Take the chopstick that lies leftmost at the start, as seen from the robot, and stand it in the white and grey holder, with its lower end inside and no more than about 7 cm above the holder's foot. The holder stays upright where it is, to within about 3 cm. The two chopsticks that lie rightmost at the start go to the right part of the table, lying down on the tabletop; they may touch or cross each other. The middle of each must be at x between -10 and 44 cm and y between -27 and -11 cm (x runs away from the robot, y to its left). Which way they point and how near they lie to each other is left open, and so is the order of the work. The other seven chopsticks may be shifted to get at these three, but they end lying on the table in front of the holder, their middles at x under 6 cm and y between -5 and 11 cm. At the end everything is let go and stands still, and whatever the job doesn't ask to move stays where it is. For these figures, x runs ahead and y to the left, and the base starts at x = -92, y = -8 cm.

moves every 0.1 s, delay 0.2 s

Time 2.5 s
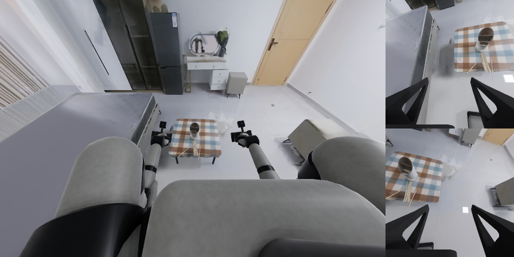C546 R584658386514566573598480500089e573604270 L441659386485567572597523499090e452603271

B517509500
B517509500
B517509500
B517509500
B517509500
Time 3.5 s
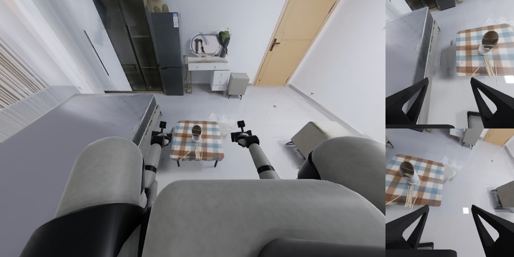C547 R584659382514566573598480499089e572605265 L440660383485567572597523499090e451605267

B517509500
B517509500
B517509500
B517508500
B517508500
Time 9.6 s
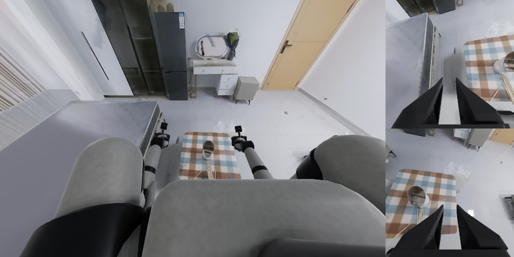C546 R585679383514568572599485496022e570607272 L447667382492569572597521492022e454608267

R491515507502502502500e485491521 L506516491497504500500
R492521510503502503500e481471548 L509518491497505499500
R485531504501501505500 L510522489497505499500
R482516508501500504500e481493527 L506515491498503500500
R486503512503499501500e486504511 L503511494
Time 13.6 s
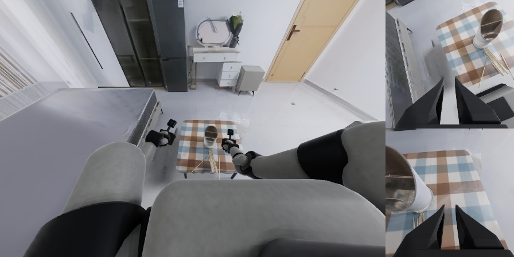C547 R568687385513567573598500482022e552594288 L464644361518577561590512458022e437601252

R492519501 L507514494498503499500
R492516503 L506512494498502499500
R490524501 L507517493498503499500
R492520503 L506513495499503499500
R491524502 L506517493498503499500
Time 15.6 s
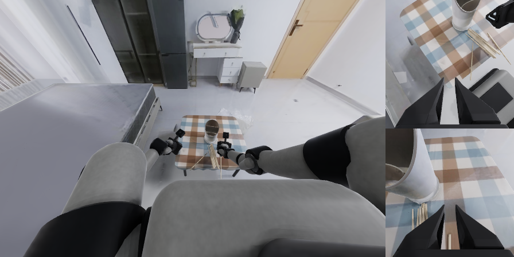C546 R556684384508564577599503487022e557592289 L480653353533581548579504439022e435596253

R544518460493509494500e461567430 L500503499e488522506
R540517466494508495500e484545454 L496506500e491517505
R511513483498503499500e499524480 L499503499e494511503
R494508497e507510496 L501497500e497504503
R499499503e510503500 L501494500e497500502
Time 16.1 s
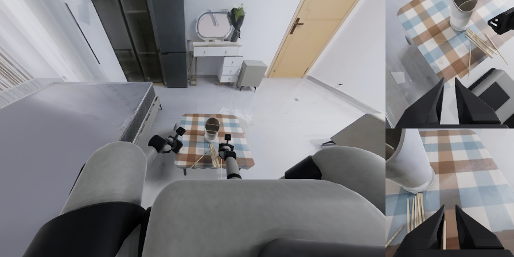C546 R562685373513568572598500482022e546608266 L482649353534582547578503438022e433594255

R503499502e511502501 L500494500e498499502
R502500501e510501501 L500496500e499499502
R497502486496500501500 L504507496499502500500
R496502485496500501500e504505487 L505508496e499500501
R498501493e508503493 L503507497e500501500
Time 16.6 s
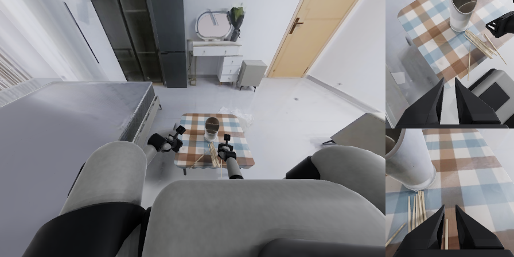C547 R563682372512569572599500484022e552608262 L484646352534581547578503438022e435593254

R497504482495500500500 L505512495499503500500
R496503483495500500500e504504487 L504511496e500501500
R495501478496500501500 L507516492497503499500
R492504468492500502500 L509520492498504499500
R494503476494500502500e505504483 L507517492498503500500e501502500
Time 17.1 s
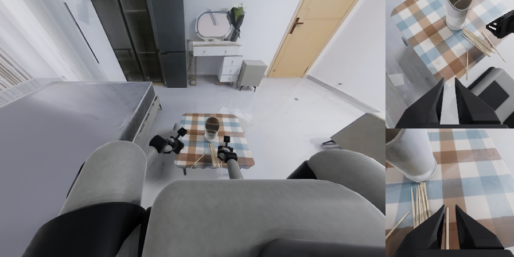C547 R561681365512573567599499483022e553610256 L486649350536582545576502435022e435592254

R494504477494500502500 L506515493499502500500
R494502474493500501500 L508516494499502500500
R493499483496500501500 L506514494
R493505483494499502500 L507512495
R494504482493500502500 L507512495
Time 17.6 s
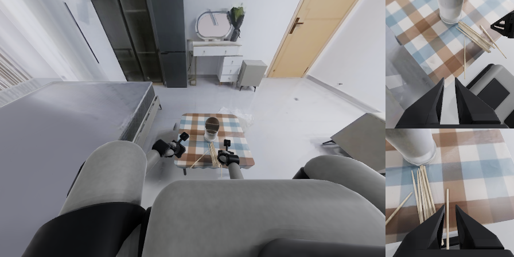C547 R559682353511580559599499483022e553611249 L488656346537583541574500432022e435593254

R493502485495500502500 L508515493
R492503487495499502500 L506513494
R494503490496499501500 L505511495
R496503496497500501500 L504510496
R496503498e505501502 L503508496e501502498
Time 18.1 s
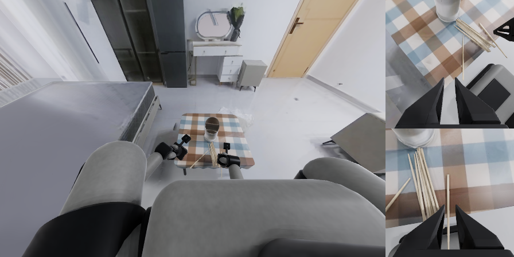C547 R558683346509586550599499483022e553612246 L491660346538583541573501432022e437594253

R495504499497500502500 L504509495
R497507499495499501500 L505509495
R497507499495499501500 L505511494
R497507500495500502500 L505511494
R496505500497500502500 L503509495
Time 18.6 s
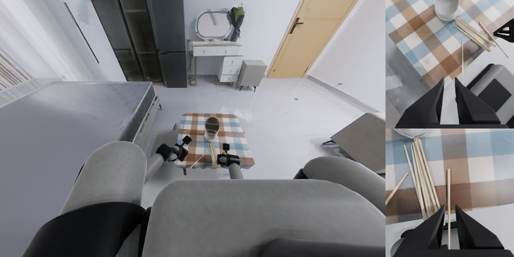C547 R557686345508589544599499483022e553611248 L492662345538583542573501432022e438595253

R496502501 L503506497
R496501501 L502505498
R496501501 L502505498
R496501501 L501504498
R498501500 L502504498
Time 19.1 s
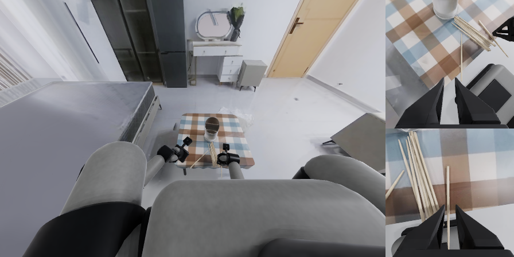C547 R557687345507591542599500483022e553611250 L493663344538583541574501432022e438595253

L501503498
L501503498
L500502499
L500502499
hold
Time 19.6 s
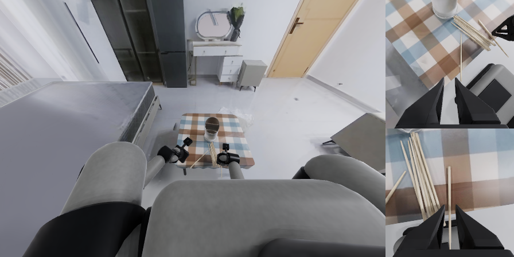C547 R557687345507591542599500483022e553611250 L493664344538583541573501432022e438595253

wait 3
R500504500
R499506500
R499508500
R500507503
R500505503
R500502503
R500501503
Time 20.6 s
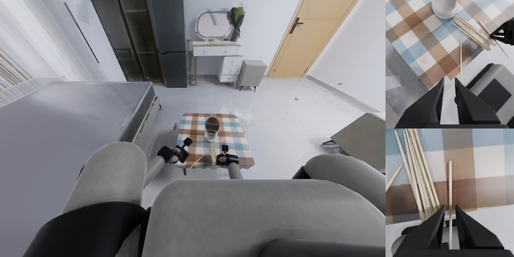C547 R556690344507591541599500483022e554611251 L493664344538583541573501432022e438596253

R501501503
R501502503
R501502503
R501502503
R501502503
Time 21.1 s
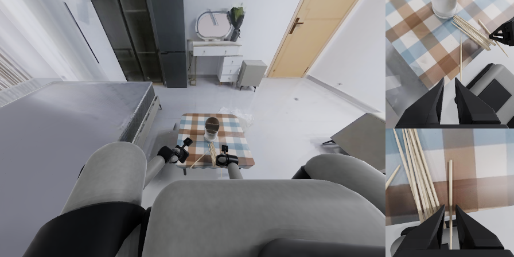C547 R556691344507591541599500483022e554611251 L493664344538583541573501432022e438596253

R501502503
R500502503
R500500500500500500500
hold
hold
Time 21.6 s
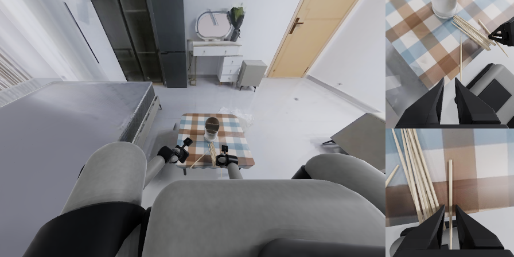C547 R556692344507591541599500483022e554611251 L493664344538583541573501432022e438596253

hold
R501500501500500500478
R501500501500500500478
R501500501500500500492
hold
hold
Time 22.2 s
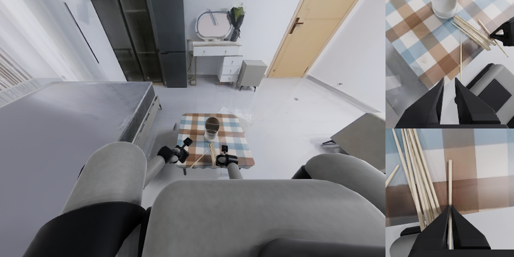C547 R556692344507591541599500484004e554611251 L493664344538583541573501432022e438596253

hold
R500497500
R500492500
R499487500
R499494497e500501496 Le500500500
R498493497
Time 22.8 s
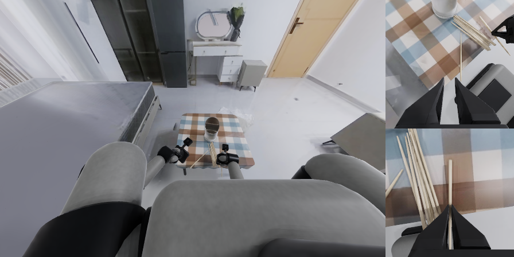C547 R557687345507591541599500483004e554611251 L493664344538583541573501432022e438596253

R499490495
R499486497
R499494497
R499501497
R498504496
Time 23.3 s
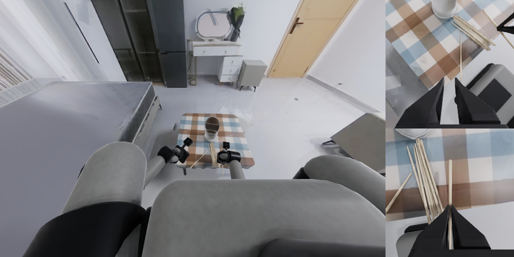C547 R557682345507591542599500483004e553611249 L493664343538583541573501432022e438596253

R498503497
R498503497
R499503498
R500502499
hold
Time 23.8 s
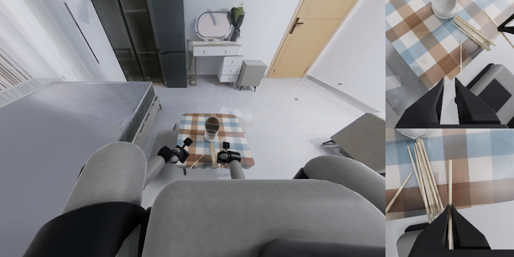C547 R556682344507591541599500483004e554611249 L493664343538583541573501432022e438596253

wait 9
R512500504501498500496
R524499508501496500496
R535498512500495499496
R537496516501495499496e516499512
R528498513501496500496e509499510
R528501511500498500496
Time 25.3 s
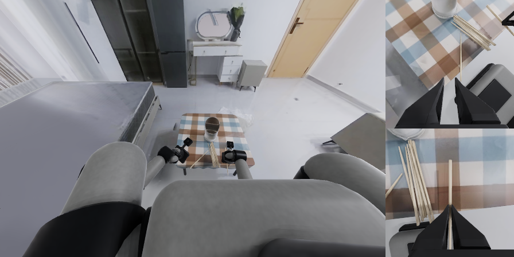C547 R567681348504591542600500490004e561611251 L493664343538583541573501432022e438596253

R528504512499496500496
R537502514500497499496
R533502517502496499496
R526505516502496500496
R521507512501497500496
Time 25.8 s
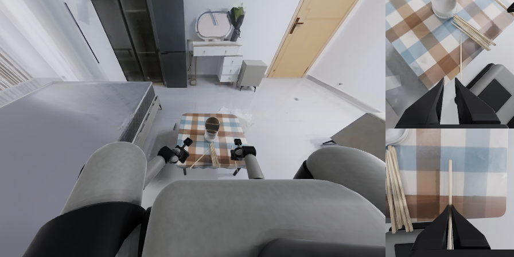C547 R582683353502591541600499496004e569609257 L493664343538583541573501432022e438596253

R515503510
R509505508501498500496
R506509507
R507510505
R505507505
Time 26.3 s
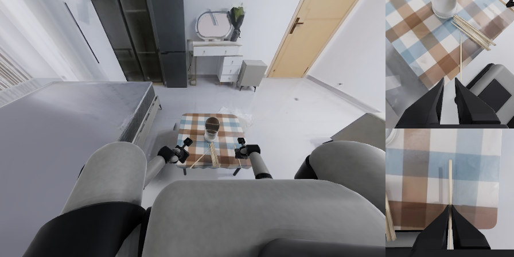C547 R588687356500591541600500499004e574606262 L493664343538583541573501432022e438596253

R505504506502499500496
R503505505
R503507503
R502508502
R501504503
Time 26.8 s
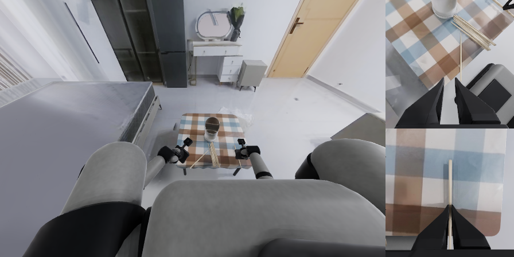C547 R590690357500591541600500500004e575605264 L493664343538583541573501432022e438596253

R500501504501499500519
R500499504501499500519
R500500504501500500514
R500500503
R500500503
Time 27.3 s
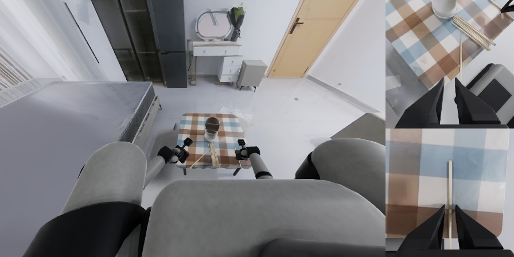C547 R590691357500591541600500500022e575605265 L493664343538583541573501432022e438596253

R500500503
hold
hold
hold
hold
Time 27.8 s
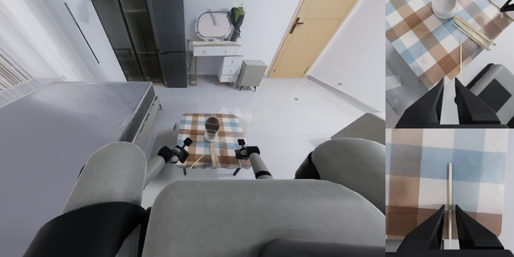C547 R590691358500591542600500500022e575605265 L493664343538583541573501432022e438596253

hold
R498488499500499500500
R497475498
R486474495501498500500
R473485487500497500500
R468494481498498501500
R468500480497499501500
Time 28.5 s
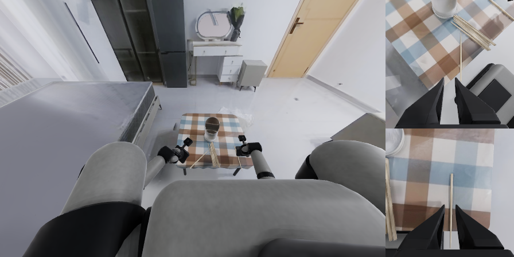C547 R585680358500589545600499504022e575607260 L493664343538583541573501432022e438596253

R466500485499498501500
R462500486
R477502488
R476503487498499500500
R472501487499498499500
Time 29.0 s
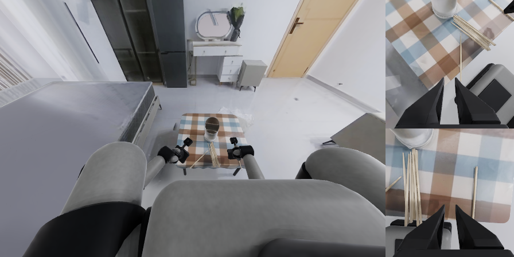C547 R569679351496590543600501506022e569610253 L493664343538583541573501432022e438596253

R466500487
R480503488
R486505490499499500500
R486506493
R484506494500498500500
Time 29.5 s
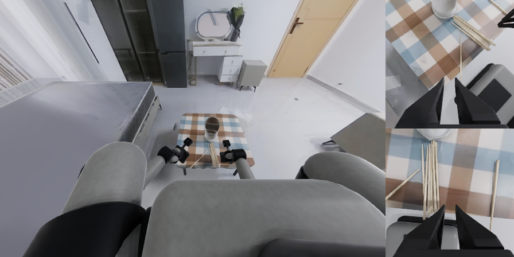C547 R557680346495590542600501509022e564611249 L493664343538583541573501432022e438596253

R487506494
R492506494
R495508495
R498509497
R499509498
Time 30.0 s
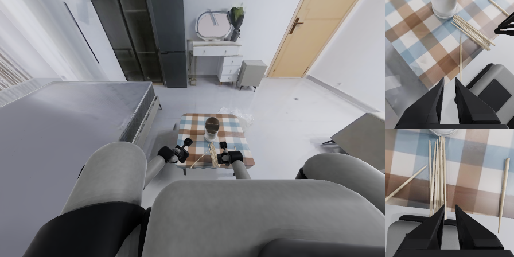C547 R553682345494590543599501510022e563611247 L493664343538583541573501432022e438596253

R499509499
R500509499
R500506499
R500503499e494502500
Re494502500
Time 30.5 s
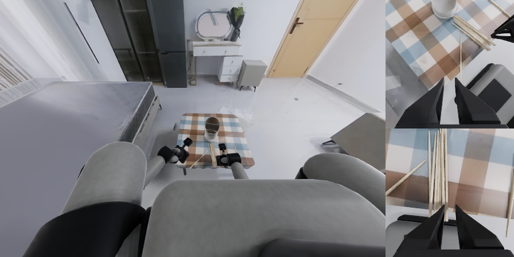C547 R552686344494591542599501511022e562611248 L493664343538583541573501432022e438596253

hold
R498501498
R499501499
R499502498
R499501499
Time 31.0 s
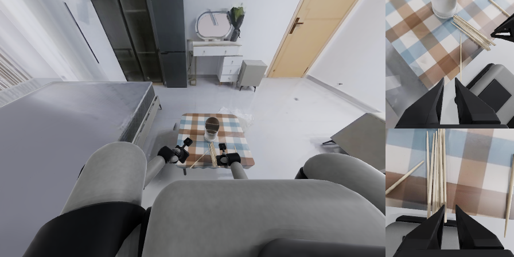C547 R553686344495590542599500510022e561611248 L493664343538583541573501432022e438596253

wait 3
R499502501
R499504500
R498505500
R498506500
R498506499
R499505499
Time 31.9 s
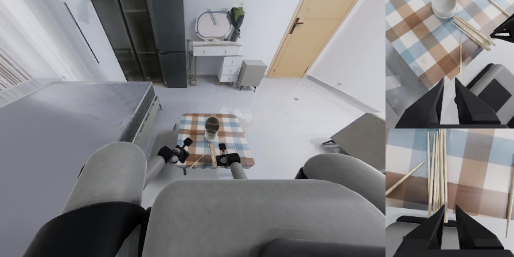C547 R552686344495590543599501510022e561611248 L493664343538583541573501432022e438596253

R500505500
R501505500
R500505500
R500505500
R500506500
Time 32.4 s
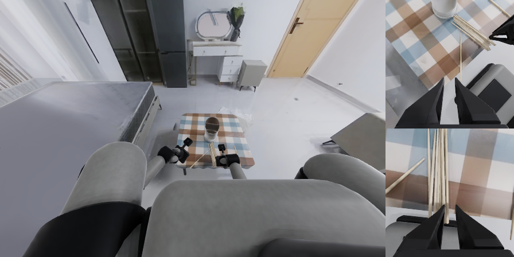C547 R551688344494590542599501510022e560611248 L493664343538583541573501432022e438596253

R501506500
R501506500
R502506500
R502506500
R502507499
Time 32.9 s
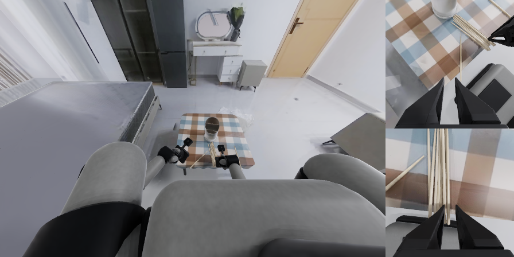C547 R551689344494590543599501510022e560611248 L493664343538583541573501432022e438596253

R504507498
R506506498
R508505499
R508505499
R511506498
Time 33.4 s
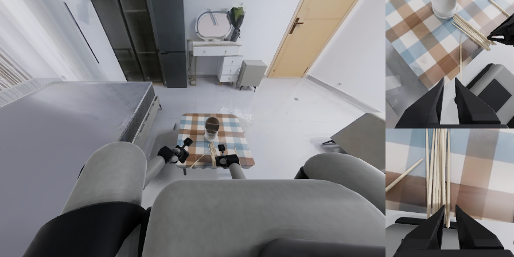C547 R552689345495590543600501510022e560611249 L493664343538583541573501432022e438596253

R514506498
R513505499
R514504499
R508500499
R504495498
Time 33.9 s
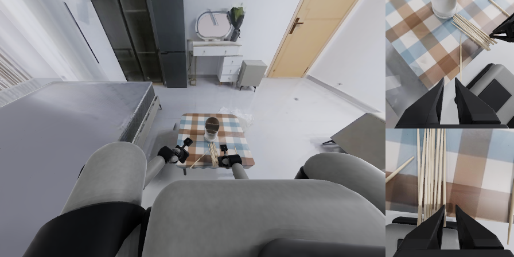C547 R557690345495590543599501510022e562611249 L493664343538583541573501432022e438596253

R497492498
R492492498
R490500495
R493505495
R496505497
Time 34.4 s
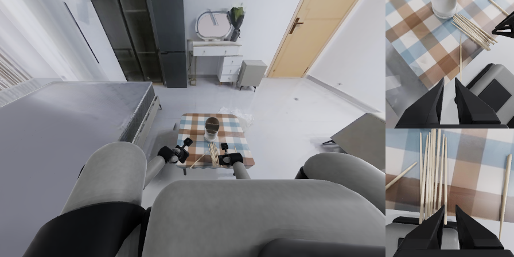C547 R556686345495590543599500511022e563611248 L493664343538583541573501432022e438596253

R497503499
R499504498
R499504497
R499504497
R499504498
R499504498
R500502499
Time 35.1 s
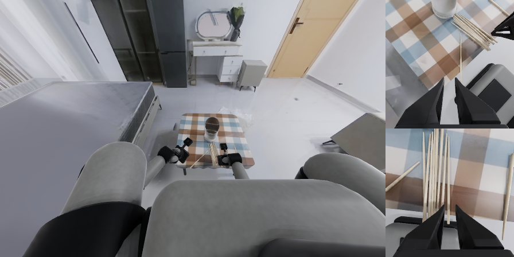C547 R555687345495590543599500510022e562611248 L493664343538583541573501432022e438596253

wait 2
R501503500
R502506500
R502508500
R502507502
R502504502
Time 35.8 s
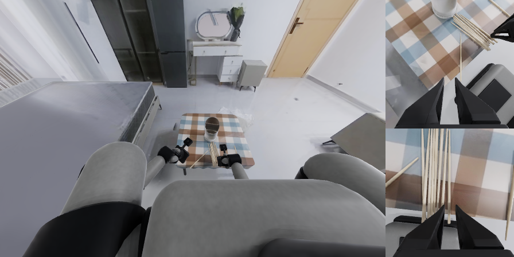C547 R555689344495591542599500511022e562611248 L493664343538583541573501432022e438596253

R502503502
R502503503
R502503502
R502502503
R502502503
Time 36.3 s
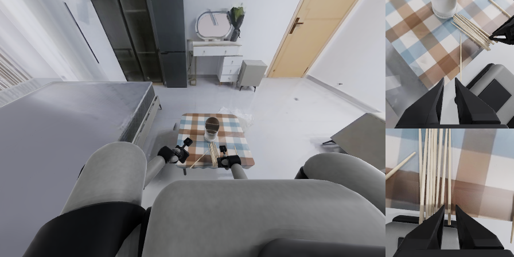C547 R555691343495591542599501511022e562611249 L493664343538583541573501432022e438596253

R501502503
R501502503
R502502503
R502503502
R502503502
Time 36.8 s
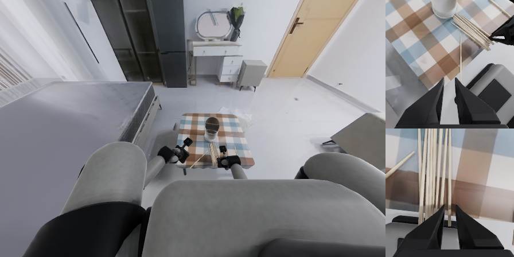C547 R555692344495591542599501511022e562611249 L493664343538583541573501432022e438596253

R500500500
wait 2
R501500502
R501499502500500500478
R500500502500500500478
R500501501500500500492
